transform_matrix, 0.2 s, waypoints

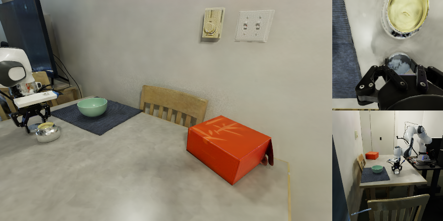R 533 397 13, -1 1 -100, -100 0 1, 63. Camera 313 -445 414, 77 49 -41, 55 -83 3
matrix: -0.002 -1.000 -0.014 0.533 -1.000 0.002 0.006 0.397 -0.006 0.014 -1.000 0.013; gripper: 0.063

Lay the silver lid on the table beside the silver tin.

matrix: -0.004 -1.000 -0.008 0.538 -1.000 0.004 -0.006 0.403 0.006 0.008 -1.000 0.008; gripper: 0.087
